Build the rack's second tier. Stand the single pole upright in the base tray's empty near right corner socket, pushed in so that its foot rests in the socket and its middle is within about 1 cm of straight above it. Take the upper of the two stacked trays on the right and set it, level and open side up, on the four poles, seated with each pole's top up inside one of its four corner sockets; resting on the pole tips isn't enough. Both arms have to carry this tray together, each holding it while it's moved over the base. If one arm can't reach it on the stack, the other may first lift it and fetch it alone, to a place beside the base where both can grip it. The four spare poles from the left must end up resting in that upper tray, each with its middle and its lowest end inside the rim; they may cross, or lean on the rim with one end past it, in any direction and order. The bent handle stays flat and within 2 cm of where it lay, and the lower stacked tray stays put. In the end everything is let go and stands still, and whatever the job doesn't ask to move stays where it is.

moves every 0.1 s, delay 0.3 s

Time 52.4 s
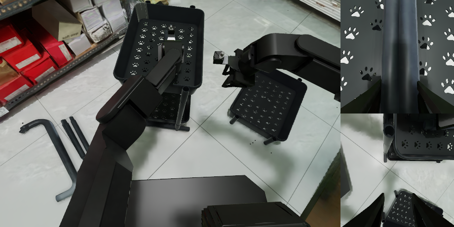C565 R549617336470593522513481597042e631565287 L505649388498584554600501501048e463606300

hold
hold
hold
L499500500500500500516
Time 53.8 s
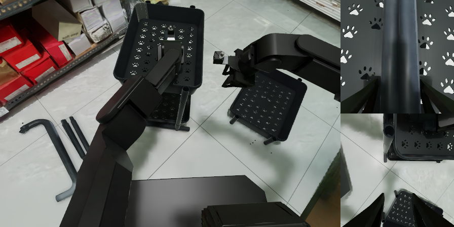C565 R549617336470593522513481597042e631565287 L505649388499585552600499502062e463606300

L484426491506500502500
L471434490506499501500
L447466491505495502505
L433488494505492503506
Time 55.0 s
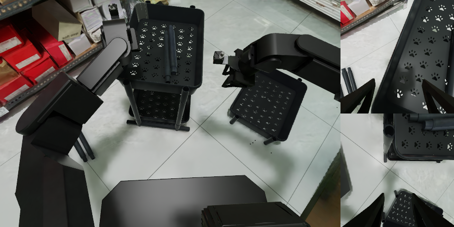C565 R549617336470593522513481597042e631565287 L457621373486584553597500524072e422596288

L430505486501491503505
L437516481500491501500
L445531472500491501500
L454537466499493501500
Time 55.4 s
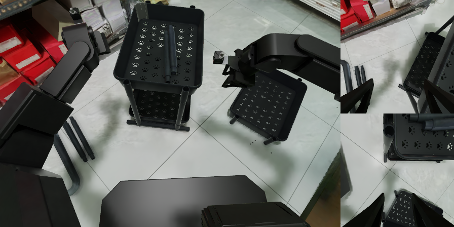C565 R549617336470593522513481597042e631565287 L430622369480582553593499536078e408595277

L470544460498496500500
L479546459499496500500
L486548458499497500500
L489548459499498500500
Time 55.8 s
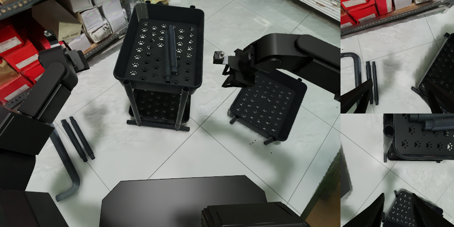C565 R549617336470593522513481597042e631565287 L410636357474583550589500546080e399600264

L488547458499498500500
L486548458499497500500
L485548458499496500500
L486548458498497499500
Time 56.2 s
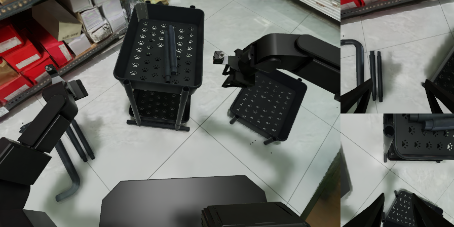C565 R549617336470593522513481597042e631565287 L404657341472583548586499551080e395610249

L486548458498497500500e502522463
L484548459499496501500e505522464
L487553462499496499500
L490559461497496498500
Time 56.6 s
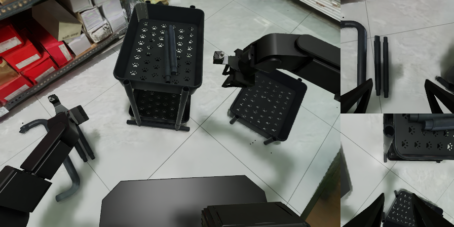C565 R549617336470593522513481597042e631565287 L400677324471584546584499555080e394618234

L486563473497496500500
L488568484497496499500
L490561495497496499500
L490549501498497500500
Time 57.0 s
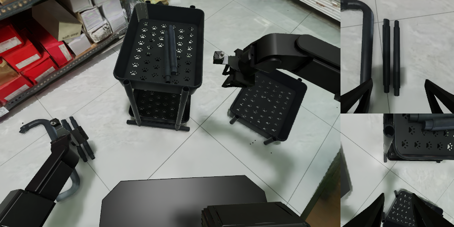C565 R549617336470593522513481597042e631565287 L395698310469584545582499557080e397626223

L490529507e517515514
L493522502498498501500e514512511
L498513500
L498503503
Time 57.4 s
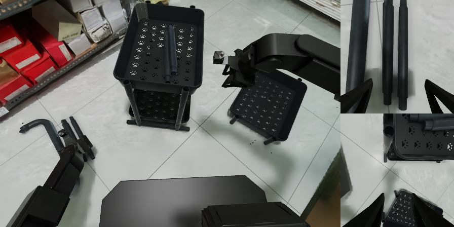C565 R549617336470593522513481597042e631565287 L392719308470585544581498559080e405634225

L498497506
L499497506
L500499504
hold
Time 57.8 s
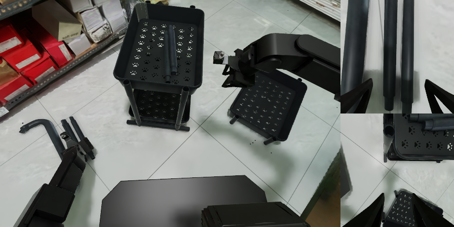C565 R549617336470593522513481597042e631565287 L391724307470586542580499560080e407636227

hold
hold
hold
hold
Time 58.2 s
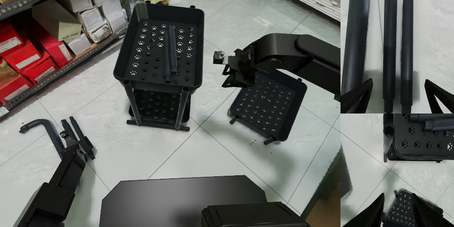C565 R549617336470593522513481597042e631565287 L391723308469585542580500560080e408637228

hold
L496509504
L491517509
L489520507
L489520502498498502500
L490521500497499502500
L493520501
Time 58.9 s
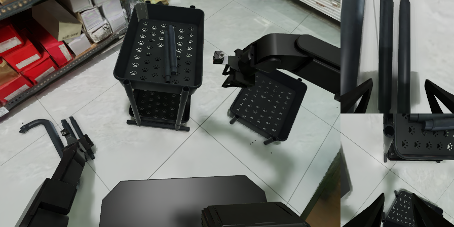C565 R549617336470593522513481597042e631565287 L390726312470584544580497559080e410637232

L492516501
L492513499
L494511496
L496508496
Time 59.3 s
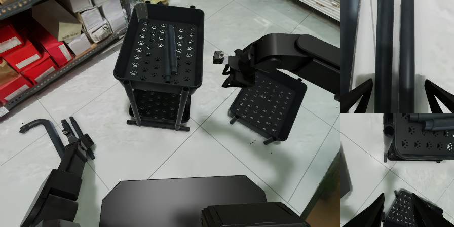C565 R549617336470593522513481597042e631565287 L387733315469584544580498560080e414639240

L498505497
L499502498
hold
hold
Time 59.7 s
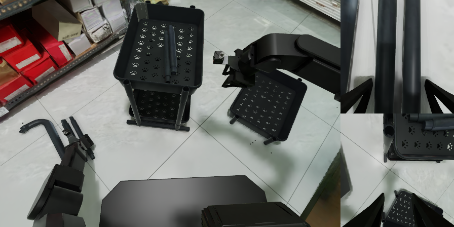C565 R549617336470593522513481597042e631565287 L386736315468585542580499561080e416638245

hold
hold
L500500500500500500460
L500500500500500500460
L500500500500500500460
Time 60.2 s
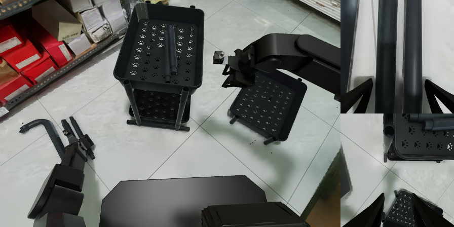C565 R549617336470593522513481597042e631565287 L385736315468585542580500560080e416638245

L500500500500500500460
L500500500500500500460
L500500500500500500460
L501492498
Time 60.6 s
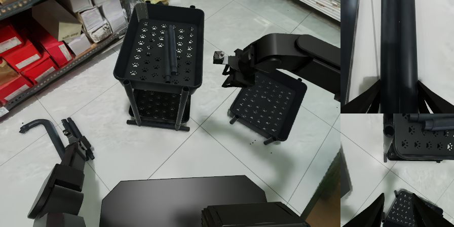C565 R549617336470593522513481597042e631565287 L385736315468585542580500560049e416638245

L502483496
L505464496
L501449493
L504431502505502499490
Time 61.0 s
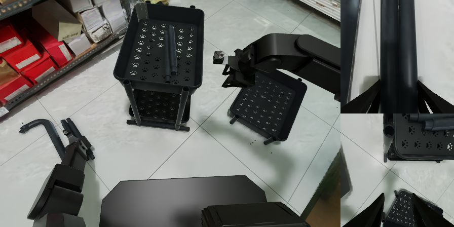C565 R549617336470593522513481597042e631565287 L387735315468586540579501561049e415638243

L511424509506503498490
L519425526506505498490
L521429537505506499490
L520433546505507500490e493486519
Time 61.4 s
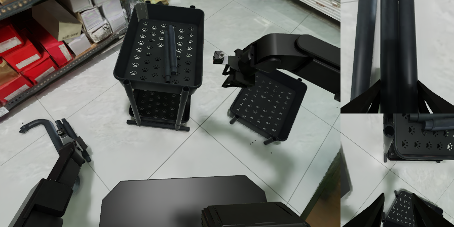C565 R549617336470593522513481597042e631565287 L388718309467587537579504562049e406634230

L518435548504508501490e495485524
L516439545503505500490
L514438545503505501490
L513437545503506501490
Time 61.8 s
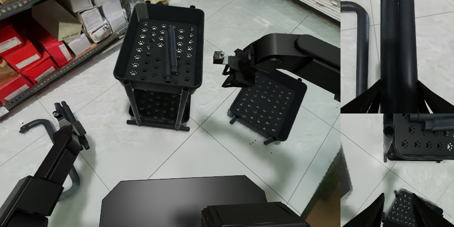C565 R549617336470593522513481597042e631565287 L395694322471586541583501556049e400627232

L512439543503505502490
L511440541503505502490
L513442541502505501490
L516445542502504501490
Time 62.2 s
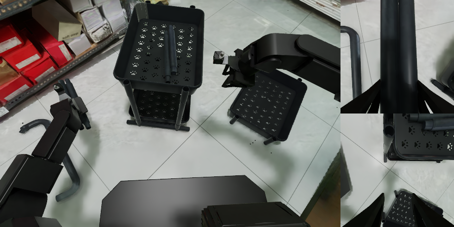C565 R549617336470593522513481597042e631565287 L403672339475586544587500550049e400620245

L522449542502505500490e515483537
L532456540501506499490e520485538
L536459538500506499490
L541462537501507500490
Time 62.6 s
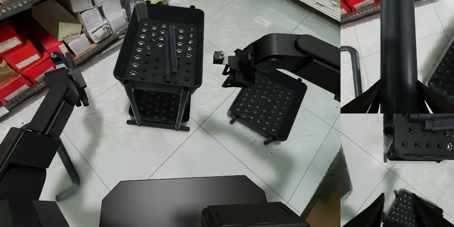C565 R549617336470593522513481597042e631565287 L409648355477585547591501543049e402611260

L545464536501507500490
L549470533500508500490
L551472532500508500490
L553476528500508500490
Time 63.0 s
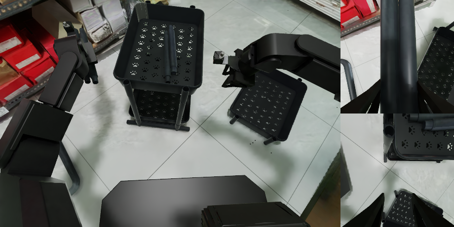C565 R549617336470593522513481597042e631565287 L425632371483585550595500533049e410604275

L556481526500508500490
L561490519500508500490
L563497514500508500490e537487521
L564506510499509500490e537492518
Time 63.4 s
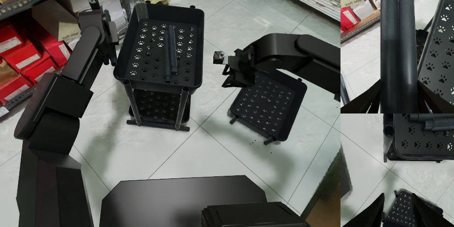C565 R549617336470593522513481597042e631565287 L447621384490585552598500520049e423597289

L562510508499509500490
L547530509500506500490
L531549510499503500490
L508562506497500500490
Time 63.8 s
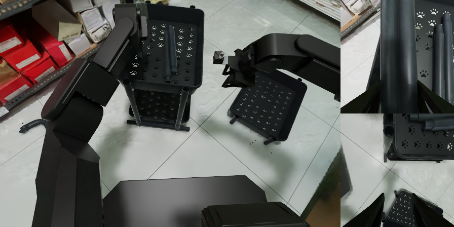C565 R549617336470593522513481597042e631565287 L473621390497585553600500506049e438594298

L496568501495498500490
L493550499496497499490
L497531498497498499490
L501516499
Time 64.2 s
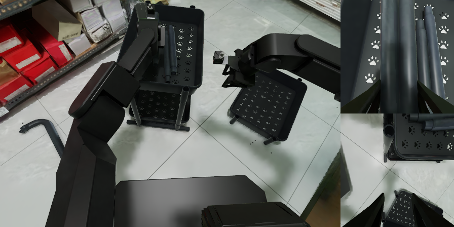C565 R549617336470593522513481597042e631565287 L486636395500583556600501500049e450598300

L503511499
L501508499
L501506498
L501504498
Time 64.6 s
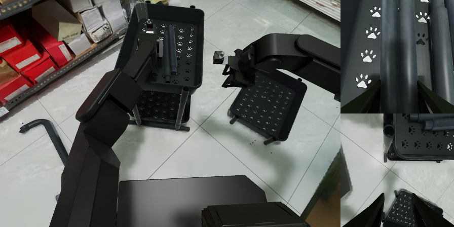C565 R549617336470593522513481597042e631565287 L484648395498584554600501501049e452602299

L502504498
L502504498
L502504498
L501504499
L501502500
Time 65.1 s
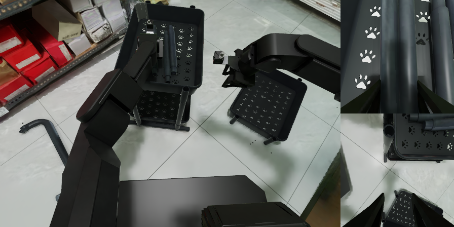C565 R549617336470593522513481597042e631565287 L484648395498584554600501501049e452602299

hold
hold
hold
hold
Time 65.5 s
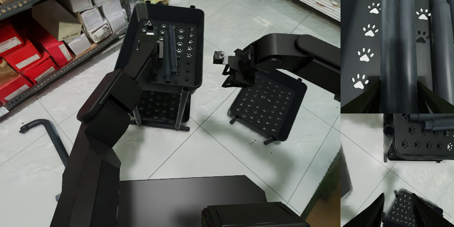C565 R549617336470593522513481597042e631565287 L484649394499585553600501501049e453603299

L500500500500500500516
L500500500500500500516
L500500500500500500514
hold
hold
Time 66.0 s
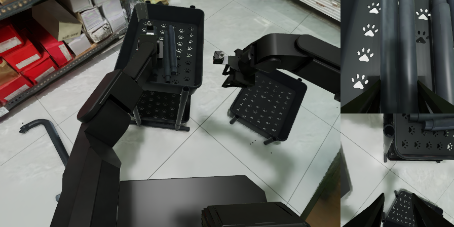C565 R549617336470593522513481597042e631565287 L484649394499585553600500501055e453603299

hold
hold
L500485496
L500471492
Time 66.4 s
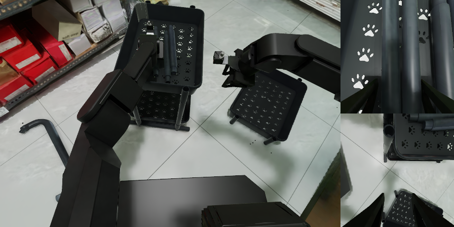C565 R549617336470593522513481597042e631565287 L484649394499585553600500501063e452603299

L500446490503502500500
L493433488503501501500
L481426486506501502500
L474431481506502502500
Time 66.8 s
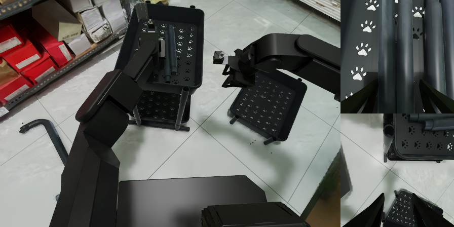C565 R549617336470593522513481597042e631565287 L487645391501587549600498502063e450602299

L456457473504501502500
L442475471504500502500
L436486468503500502500
L437491465e439493464
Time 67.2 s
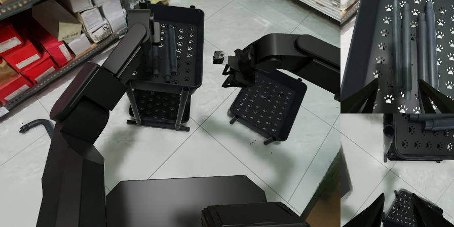C565 R549617336470593522513481597042e631565287 L480620383501586551600498502063e437596296

L441489465e442486462
L437486466502501504500
L449489471
L459493475
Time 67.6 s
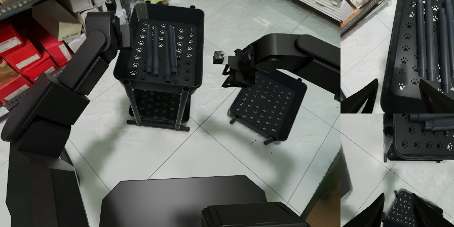C565 R549617336470593522513481597042e631565287 L457615370501585552600497502063e416595284

L473496482e476484477
L479496486e481481482
L485496492500499504500
L495496496
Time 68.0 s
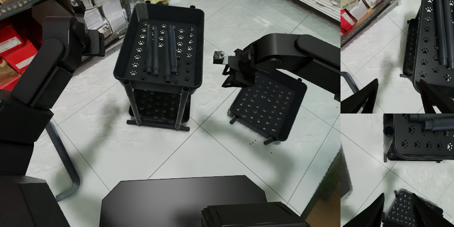C565 R549617336470593522513481597042e631565287 L439611360501585553600498501063e401591271

L499498497
L499499497
L499499498
L498498498
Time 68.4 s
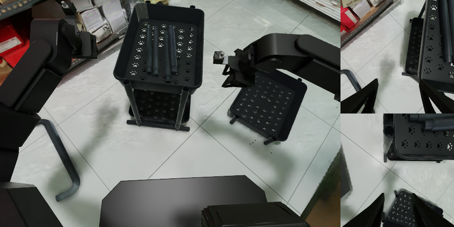C565 R549617336470593522513481597042e631565287 L435611358500585553600499502063e397587267

L497498499
L497499499
L497500500
hold
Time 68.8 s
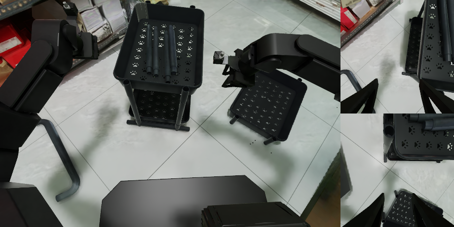C565 R549617336470593522513481597042e631565287 L435611357500585552600499501063e397587267

hold
hold
hold
hold
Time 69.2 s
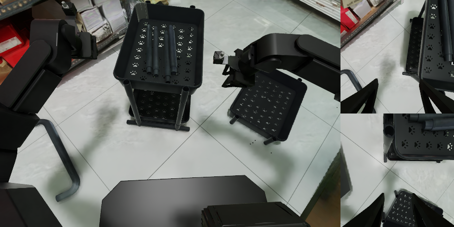C565 R549617336470593522513481597042e631565287 L435611357500585553600500502063e397587267

hold
hold
hold
hold
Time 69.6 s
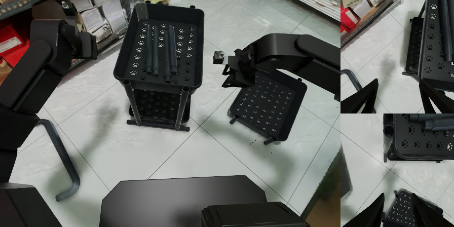C565 R549617336470593522513481597042e631565287 L435611357500585553600500502063e397587267

hold
hold
hold
hold
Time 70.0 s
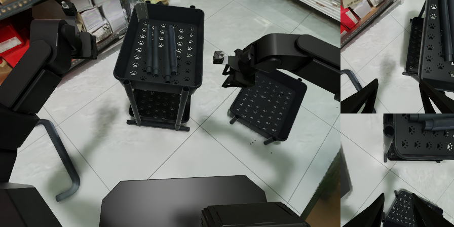C565 R549617336470593522513481597042e631565287 L435611357499585553600500502063e397587267

done
